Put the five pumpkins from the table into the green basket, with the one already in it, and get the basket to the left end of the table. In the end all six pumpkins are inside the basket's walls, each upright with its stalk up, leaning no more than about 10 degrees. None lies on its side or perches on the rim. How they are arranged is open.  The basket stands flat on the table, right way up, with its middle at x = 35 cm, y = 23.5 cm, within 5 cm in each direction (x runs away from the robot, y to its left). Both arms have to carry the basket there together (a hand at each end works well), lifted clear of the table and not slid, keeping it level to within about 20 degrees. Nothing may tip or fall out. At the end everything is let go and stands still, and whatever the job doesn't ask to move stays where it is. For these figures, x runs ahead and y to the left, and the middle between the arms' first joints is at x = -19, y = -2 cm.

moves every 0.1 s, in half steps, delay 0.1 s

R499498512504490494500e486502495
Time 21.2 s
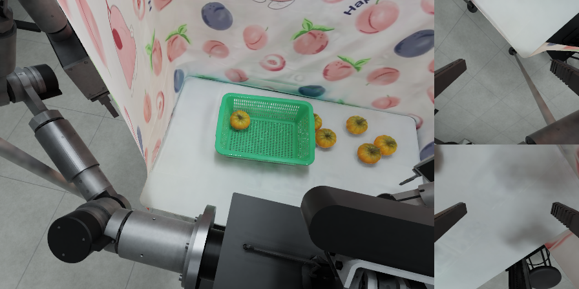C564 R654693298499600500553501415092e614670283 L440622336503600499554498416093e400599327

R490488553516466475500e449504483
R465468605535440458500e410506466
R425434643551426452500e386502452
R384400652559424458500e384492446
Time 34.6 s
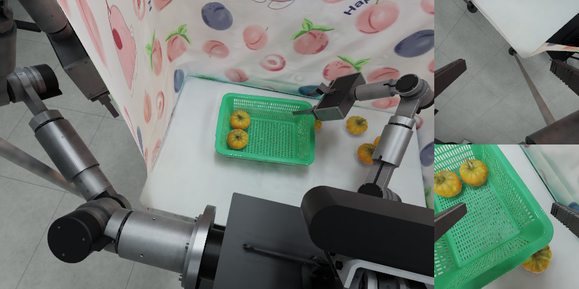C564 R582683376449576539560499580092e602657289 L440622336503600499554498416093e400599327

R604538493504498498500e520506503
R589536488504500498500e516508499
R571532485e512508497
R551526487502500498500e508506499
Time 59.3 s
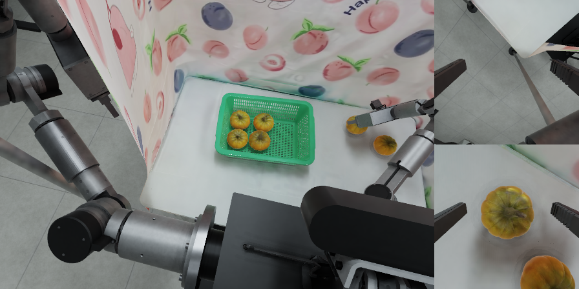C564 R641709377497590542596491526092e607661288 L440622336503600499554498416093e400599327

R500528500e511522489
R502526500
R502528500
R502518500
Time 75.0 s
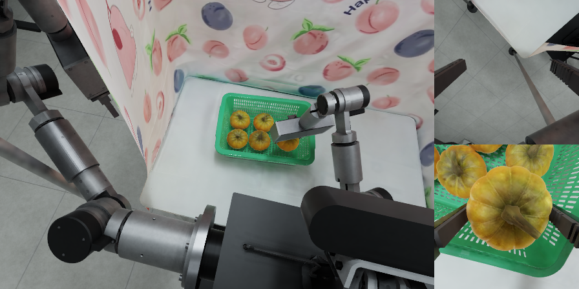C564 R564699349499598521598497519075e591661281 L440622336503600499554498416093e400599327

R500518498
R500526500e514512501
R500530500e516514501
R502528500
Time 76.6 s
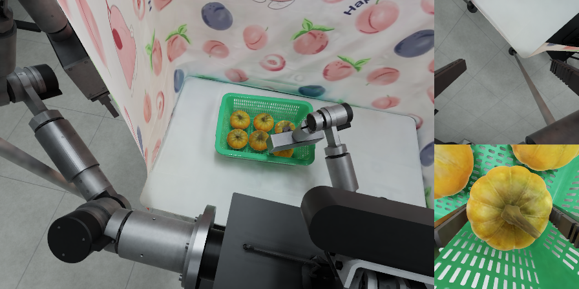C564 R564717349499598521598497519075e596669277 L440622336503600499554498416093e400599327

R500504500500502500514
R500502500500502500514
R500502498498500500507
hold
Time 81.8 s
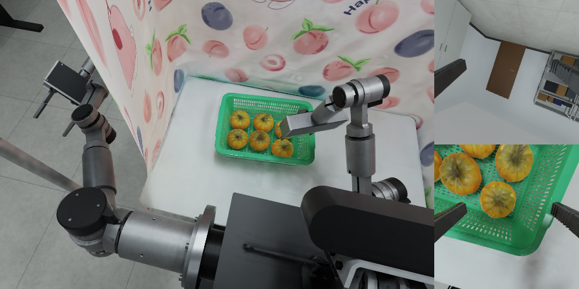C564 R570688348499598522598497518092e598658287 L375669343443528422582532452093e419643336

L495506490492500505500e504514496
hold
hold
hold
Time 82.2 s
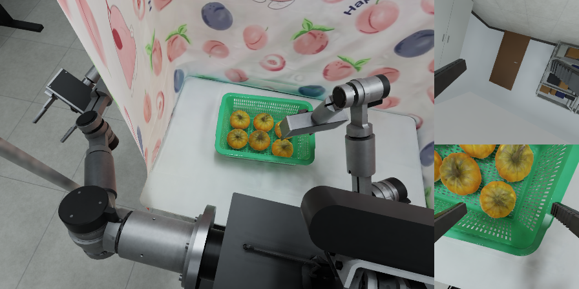C564 R570688348499598522598497518092e598658287 L374670342443523421581532451093e420647335

hold
L498504494498500502500e500506498
L495514482493496509500e506520494
L490530465487494517500e517536489
L484540447482492523500e521554481
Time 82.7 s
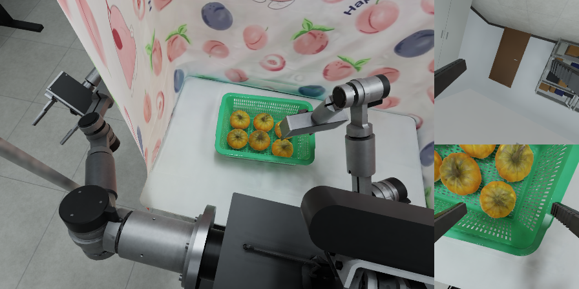C564 R570688348499598522598497518092e598658287 L373673338444516419580535451093e422652333

L479544429474492530500e528568472
L478540415468494534500e531574462
L477532401463496539500e533580452
L477518397459498541500e534578444
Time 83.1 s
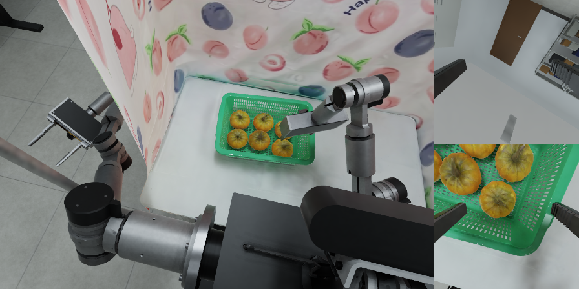C564 R570688348499598522598497518092e598658287 L368681321448484416573543446093e427667325

L479504393455502539500e544576437
L487488401454504537500e537574427
L492478410456506535500e519566419
L493472422460508531500e519554425
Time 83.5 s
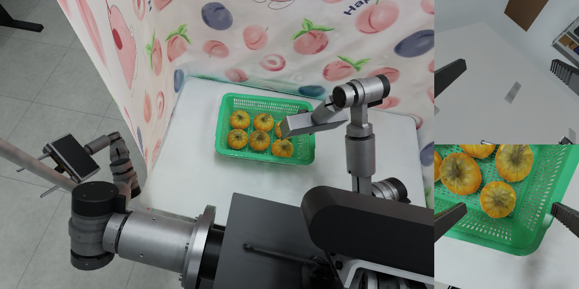C564 R570688348499598522598497518092e598658287 L365679299457444429560541431093e433682311

L496470440464508525500e520542435
L499476458471506516500e515530449
L501486478485504509500e510516469
L501494492494502504500e503506488
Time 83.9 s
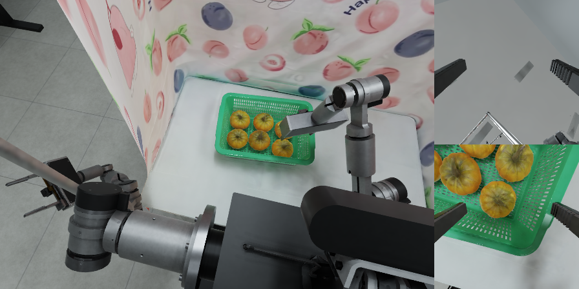C564 R570688348499598522598497518092e598658287 L364674289463426444552533421093e436689301

hold
hold
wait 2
L498498500e502500500
L492494499502502500500e502502498
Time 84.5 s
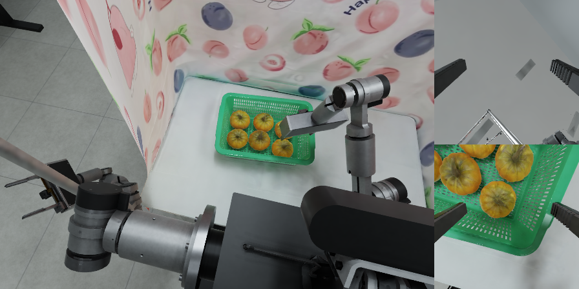C564 R570688348499598522598497518092e598658287 L364674289463425445551533421093e436689299

L482486495504504502500e504502494
L474480494508506501500e503504492
L468474496510510501500e505506488
L462470501512516503500e507508483
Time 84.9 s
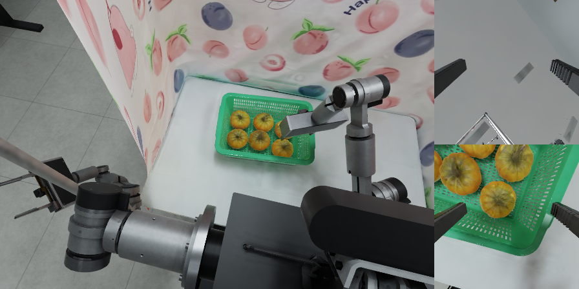C564 R570688348499598522598497518092e598658287 L359670289460428443546538420093e437690298

L456468507516520501500e505508482
L455466517520526499500e507510480
L454466531522534499500e506510478
L455468549522540497500e506510476
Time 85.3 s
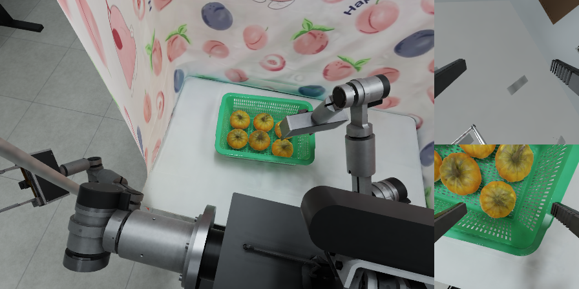C564 R570688348499598522598497518092e598658287 L350663293449436442530550419093e439692294

L458472565520544495500e504510476
L465476583520548493500e502510476
L476482596517550491500e502510474
L487486607515552491500e502508474
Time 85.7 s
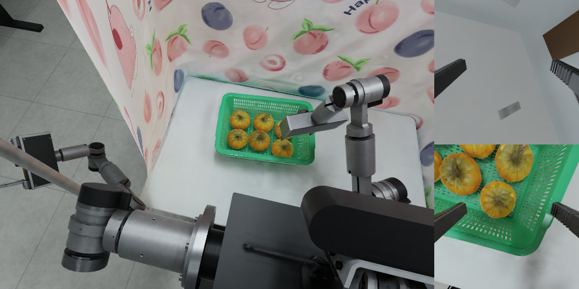C564 R570688348499598522598497518092e598658287 L343658310428448455505561421093e440694288

L499492608511552489500e502508476
L509496604507546489500e502508476
L516498591505538492500e499504482
L517500569504530494500e499504488
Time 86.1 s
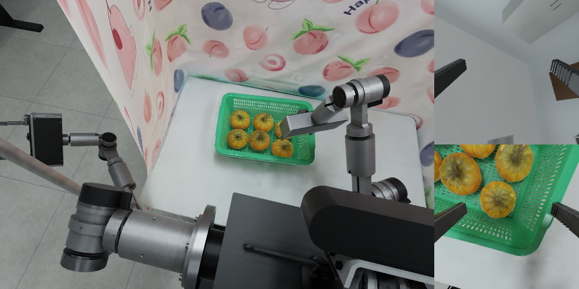C564 R570688348499598522598497518092e598658287 L344657332413456479483567428093e440695284

L511500539502518496500e499502492
L505500514502506498500e500500498
hold
hold
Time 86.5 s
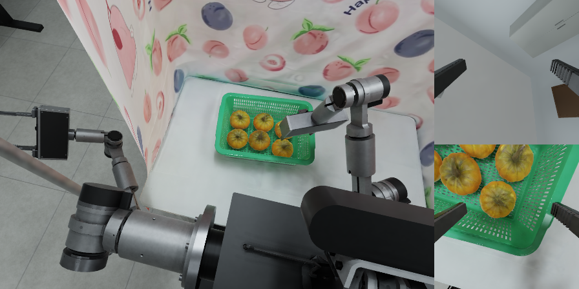C564 R570688348499598522598497518092e598658287 L345656337411457486479568430093e440696282

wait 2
L498504502504504498500e502502494
L492518507516518493500e507504482
L491534511531534484500e515508461
L495542516543544477500e520510447
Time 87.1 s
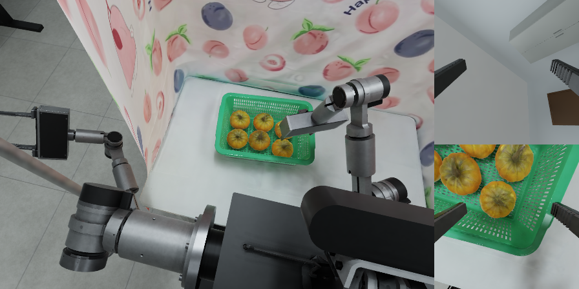C564 R570688348499598522598497518092e598658287 L344660338407464493474578442093e442697278

L504548526554554472500e526508434
L518542533564560466500e529506426
L537530538570562463500e531502422
L553512539570560463500e531496422
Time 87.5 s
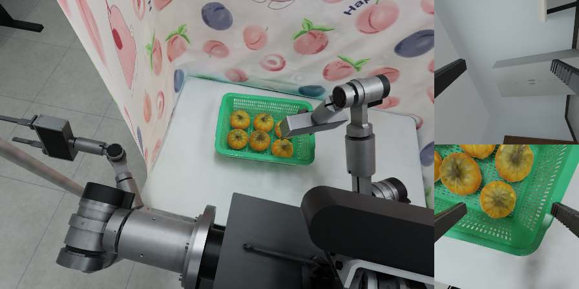C564 R570688348499598522598497518092e598658287 L348667345404483523482598497093e447698264

L560494534562554464500e527494430
L564480528556546468500e524490438
L553478518544534475500e517492453
L533484508525520486500e510494471
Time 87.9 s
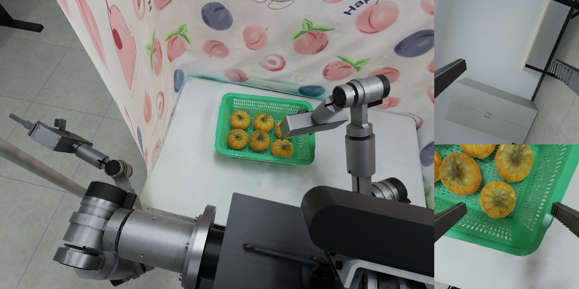C564 R570688348499598522598497518092e598658287 L360664351414489549511591539093e452697252

L514494503510508495500e505496488
hold
hold
hold
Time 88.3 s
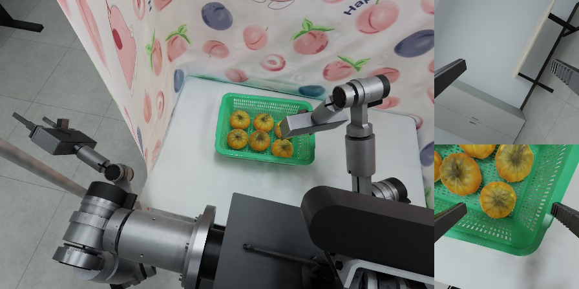C564 R570688348499598522598497518092e598658287 L362663351415489552515589543093e452696248

hold
L504496500498502500500e496498494
L516486501496506504500e480496477
L536478506495512510500e459490457
L559474508489518517500e438480436
L581480507485524519500e421466421
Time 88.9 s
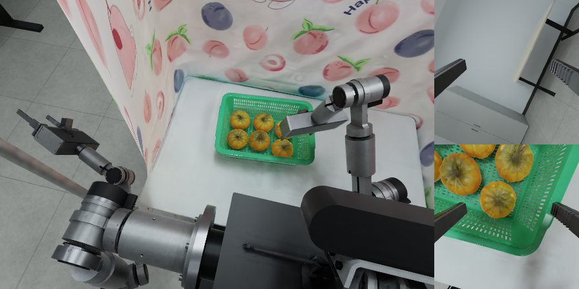C564 R570688348499598522598497518092e598658287 L370659353421486560512592538093e444693240

L600498503479530517500e408450410
L616520494473536514500e399432407
L625544480469538510500e396414411
L634568459460540505500e388394417
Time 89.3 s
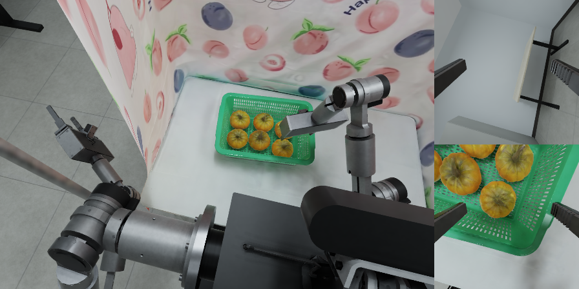C564 R570688348499598522598497518092e598658287 L394662351440491580509598518093e424679223

L626586433454538501500e391380433
L616598408448538498500e396366447
L600598385445534494500e406360466
L583592370443528492500e415366488
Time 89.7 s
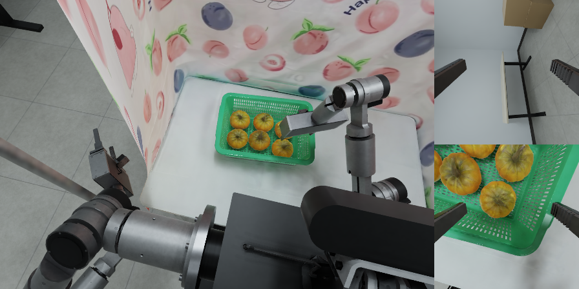C564 R570688348499598522598497518092e598658287 L420681333464524590511597479093e403654211

L565578363443522492500e428378505
L547560369447518494500e443392514
L532542384456514495500e455412519
L518526415468508498500e469440518
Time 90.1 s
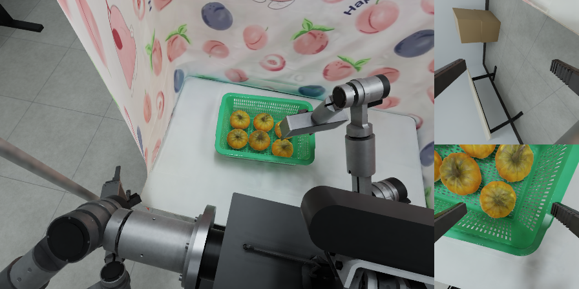C564 R570688348499598522598497518092e598658287 L431695306479558579511582443093e390632212

L508514447480504499500e483466511
L501504482492502499500e494484504
hold
hold
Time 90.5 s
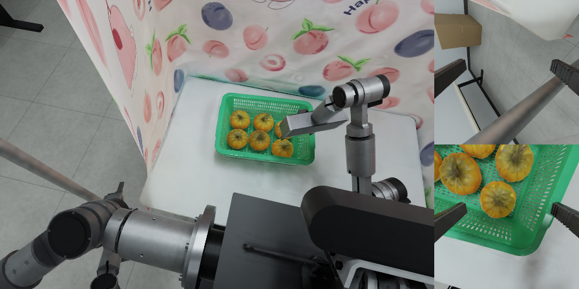C564 R570688348499598522598497518092e598658287 L432697299481565573510576435093e387625214

hold
hold
L513510483496498494500e506502494
L546536443485496479500e509502489
L587558394469492462500e511500485
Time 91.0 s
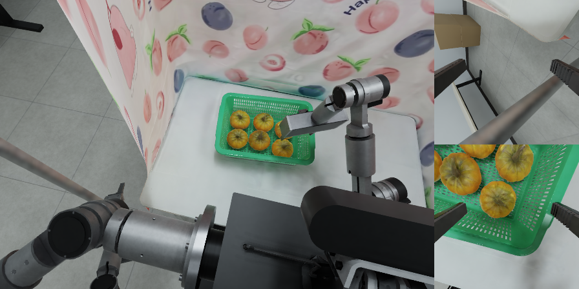C564 R570688348499598522598497518092e598658287 L439702291487573567520568430093e388625213

L613558358459490455500e513500483
L620542350459488453500e513498485
L605522369463488460500e509498487
L568508413474492476500e507500491
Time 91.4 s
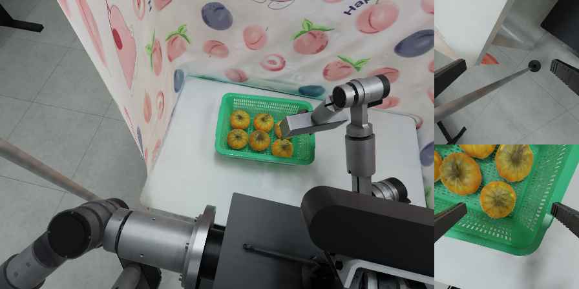C564 R570688348499598522598497518092e598658287 L460709264506589545541539418093e389624210

L528500466491496491500e502500498
L506500494
hold
hold
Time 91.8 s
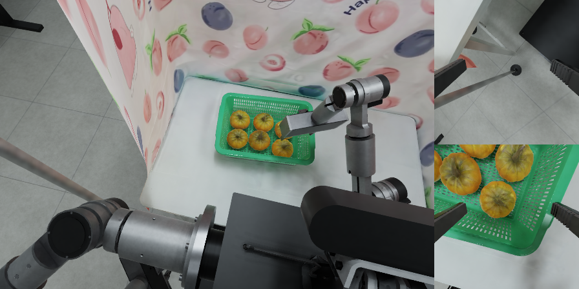C564 R570688348499598522598497518092e598658287 L464709260509590542544534417093e391626209

hold
L536486522507498487500e506522496
L611446571524490462500e533578484
L659404605536484445500e557622478
L628408590531488454500e553604488
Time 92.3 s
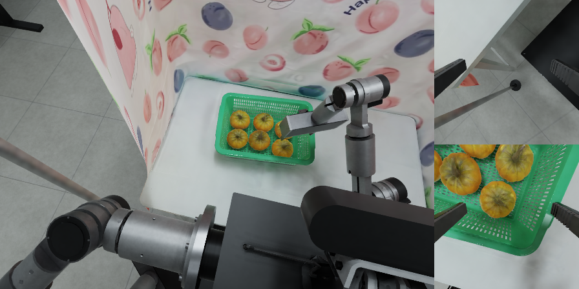C564 R570688348499598522598497518092e598658287 L483699272526579556557534425093e395635208

L555456540515496479500e524546498
L509492509504498496500
hold
hold
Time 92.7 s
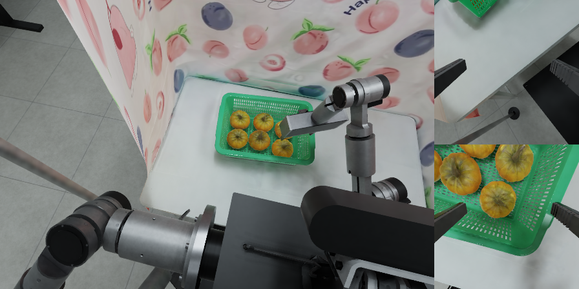C564 R570688348499598522598497518092e598658287 L490693278532572562562533429093e401646206

hold
L503506510506504506500e504512502
L511522537525508516500e524546502
L519538571544512531500e549582509
L527540596553514541500e567604518
